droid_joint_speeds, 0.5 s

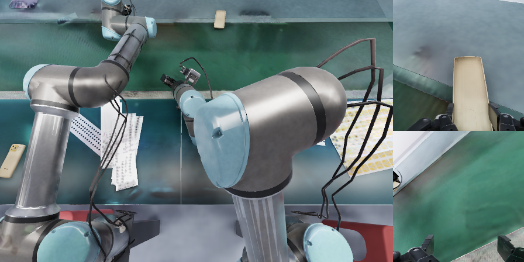R joints 114 -51 115 -204 -92 -129, 596 97 63, 72 27 -64, -21 -80 -57, 87. L joints 84 -15 30 -141 -72 157, 1037 419 42, 59 25 -77, 40 -92 0, 52. Camera 76 0 769, 39 1 -92, 1 -100 -1

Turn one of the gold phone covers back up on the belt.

[-0.48, 0.30, -0.64, 0.23, 0.88, 0.57, 0.00, 0.00, 0.00, 0.00, 0.00, 0.00, 0.00, 0.86]
